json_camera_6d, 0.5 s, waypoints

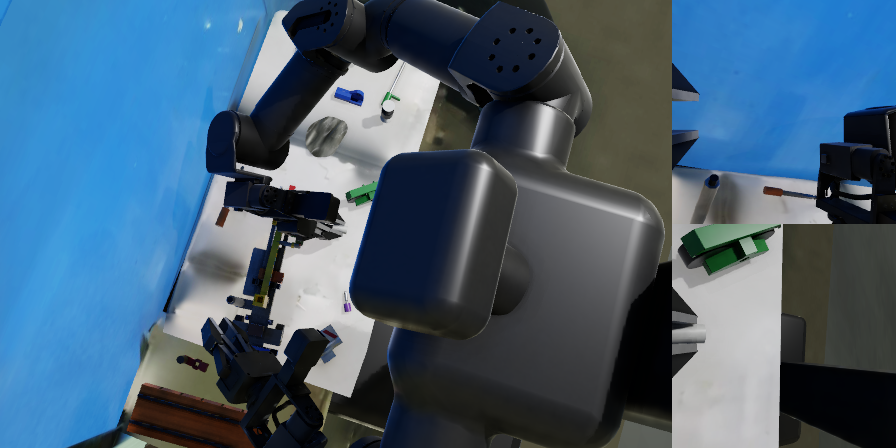R -3 6 1135, 64 25 72, -21 97 -15, 15. L -180 162 908, -59 -59 54, 61 10 78, 23. Camera 1150, 0 -19 -98
{"right": {"position": [-0.003, 0.006, 1.135], "rotation": [0.735, 0.058, -0.675, -0.212, 0.966, -0.149], "gripper": 0.015}, "left": {"position": [-0.180, 0.162, 0.908], "rotation": [0.520, -0.798, -0.303, 0.614, 0.103, 0.783], "gripper": 0.023}}

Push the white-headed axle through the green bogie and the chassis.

{"right": {"position": [-0.006, 0.006, 1.135], "rotation": [0.738, 0.063, -0.672, -0.216, 0.965, -0.147], "gripper": 0.000}, "left": {"position": [-0.180, 0.162, 0.908], "rotation": [0.520, -0.798, -0.304, 0.614, 0.102, 0.783], "gripper": 0.024}}
